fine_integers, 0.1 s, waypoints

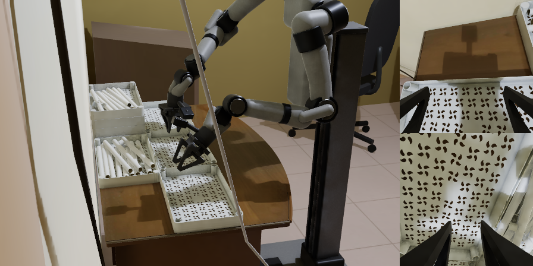R 510 -43 103, 8 2 -100, 96 27 9, 34. L 551 279 128, 75 13 -65, -1 -98 -20, 89. Base. Camera 804 1676 834, -20 -90 -39, -98 22 0
51022,-4256,10327,18689,24583,1068,3431,55119,27879,12787,-26988,1420,-12055,8888,0,0,0

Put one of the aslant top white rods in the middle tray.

51034,-4262,10334,18672,24517,1201,3443,55130,27898,12811,-27024,1414,-12009,8888,519,61,0
